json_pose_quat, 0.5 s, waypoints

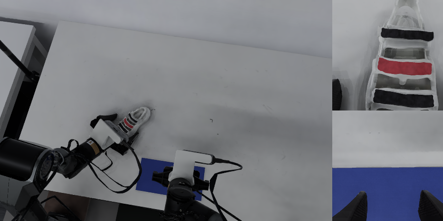R 205 -22 91, 45 1 -89, 0 -100 -2, 43. L 327 177 14, 72 -47 -52, -53 -85 3, 88. Camera 85 -2 930, 33 6 -94, 17 -99 0
{"right": {"position": [0.205, -0.022, 0.091], "rotation": [0.008, -0.973, 0.003, -0.230], "gripper": 0.043}, "left": {"position": [0.327, 0.177, 0.014], "rotation": [0.147, 0.838, -0.235, 0.470], "gripper": 0.088}}

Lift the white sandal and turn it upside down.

{"left": {"position": [0.326, 0.170, 0.020], "rotation": [0.154, 0.828, -0.248, 0.479], "gripper": 0.019}}
